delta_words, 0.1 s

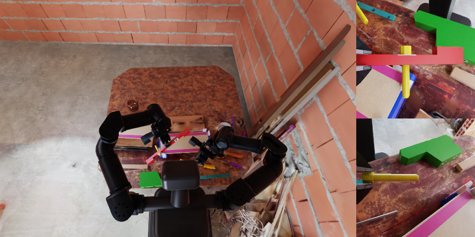R 87 1195 346, -52 81 -25, 34 47 81, 17. L -82 1132 450, 13 97 -20, -47 24 85, 16. Camera 1328, -1 87 50, 100 1 0

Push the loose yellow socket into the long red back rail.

R left 5 up 17 away 8 tipnear 6 cw 7 tipleft 3 close 17 L right 0 tipaway 0 close 16
